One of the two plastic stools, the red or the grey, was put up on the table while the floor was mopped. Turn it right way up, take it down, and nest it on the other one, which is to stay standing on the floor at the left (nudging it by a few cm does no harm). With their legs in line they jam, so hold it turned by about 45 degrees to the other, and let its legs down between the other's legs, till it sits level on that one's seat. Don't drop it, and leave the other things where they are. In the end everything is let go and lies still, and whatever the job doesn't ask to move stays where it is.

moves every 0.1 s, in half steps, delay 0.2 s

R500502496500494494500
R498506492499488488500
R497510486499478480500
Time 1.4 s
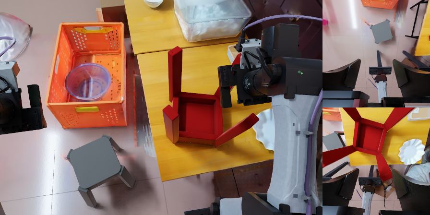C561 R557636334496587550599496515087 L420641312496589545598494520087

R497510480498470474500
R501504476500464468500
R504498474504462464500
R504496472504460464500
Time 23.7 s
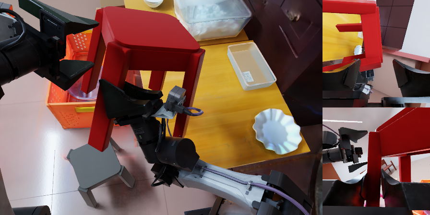C561 R476602324459436566541551575029 L471589334550534579520406528087

R502496496
R500498496
hold
hold
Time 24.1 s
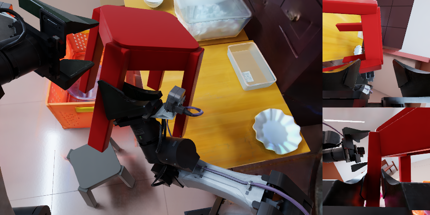C561 R476601323459435564540551576029 L471589334550534579520406528087

L503514520496498496500
L508528540492498493500
L516544561487498491500
L518550571485496491500
L514542561490496493500
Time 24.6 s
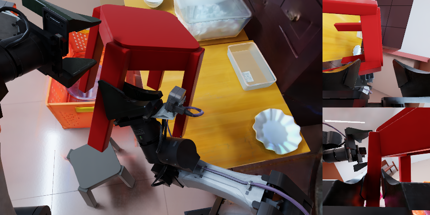C561 R476601323460435564540550577029 L473590337552534579518406529087

L513534553494494496500
L513526543496496498500
L514522539
L510524533
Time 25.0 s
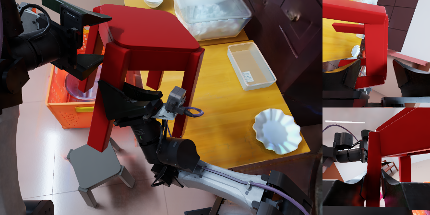C561 R476601323460435564540550577029 L477595345552535578515407532087

L506522530
L505518524
L505520524
L505522524
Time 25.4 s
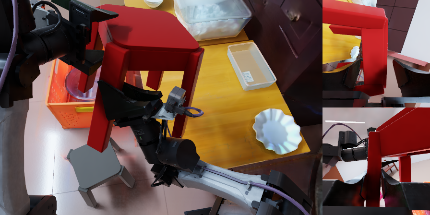C561 R476601323459435564540550577029 L479596349553535577515407532087

L501520520
L501520518
L501522520
L503520516496496500460
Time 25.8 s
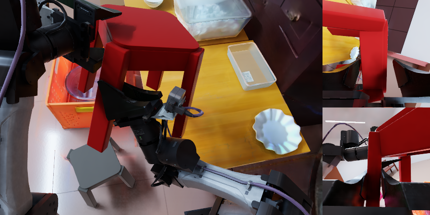C561 R476601323459435564540550577029 L480597351552535578514406532087

L501520514496496500460
L499520510496496500460
R496504500 L495512510498496502460
R498504500 L495510510498496502460
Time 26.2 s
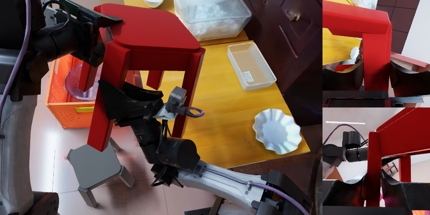C561 R476601323460434564540550577029 L481599352553536577514407534058

R498502498 L495508508500496502460
L495508508
L497508508
L495508508
L495508508
L495508508
L495508508
L495508508
L495508508
L497508508
L496506506
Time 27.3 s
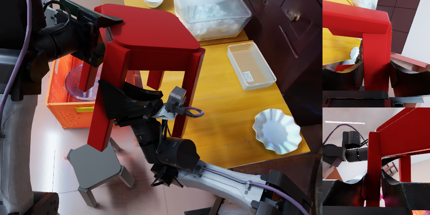C561 R476601323460435565540551576029 L481599352552536577514407534058

R500498496 L496502504
R500496494
R500496494
R500494494
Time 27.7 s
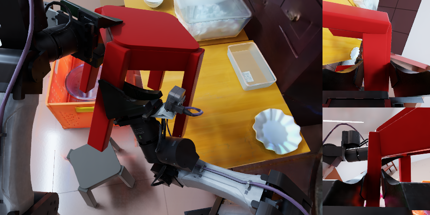C561 R476602324460436565541551575029 L480600353552537577514407535058

R500494492 L498498502
R500494492 L498496500
R502492492 L498496500
R502492492 L498494500
R502492492 L498494500
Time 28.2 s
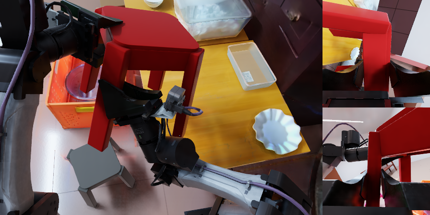C561 R476602324460436566541551575029 L480601353551537577514408536058

R502492492 L498494500
R502492492 L498494498
R502492492 L498494500
R502492492 L498494500
R502492492 L498494500
R502494492 L498494500
R496506498500498498490 L500476496508500498490
R492518502496498496490 L502458492514500495490
R488530507492498495540 L503440488520500493490
R483544513487498491540 L503422484525500490490
R489550509487500491540 L503422484525502490490
R498568526477508489521 L507420480523506487490
R507580518475510490517 L509420479523506487490
R515594515473514490508 L509420477523506487490
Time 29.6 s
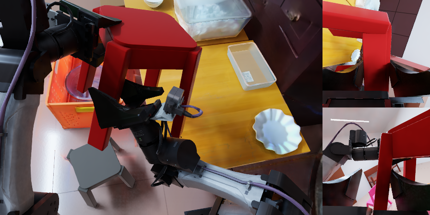C561 R474600320456432558536546581079 L479601354548538579515408536058

R535598512471518488500 L511420477523508487490
R551594509471520488500 L511420477525508486490
R561584514471524484500 L509422483525508486490
R563578522473528482500 L507424488525508486490
